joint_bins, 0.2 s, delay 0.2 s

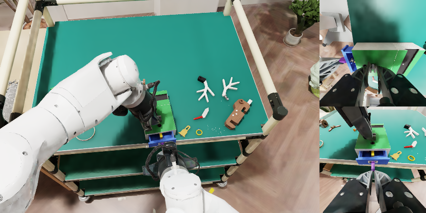R joints -80 -71 46 -108 60 40 -61, 448 -35 26, 69 8 -72, 9 -100 -2, 8. L joints 7 -81 20 -42 130 -24 53, 546 -24 59, 5 -40 -91, 99 10 1, 17. Camera 179 6 746, 51 -5 -86, -9 -100 1

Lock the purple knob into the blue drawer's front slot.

134 131 124 131 134 124 126 0 128 128 128 128 128 128 128 0
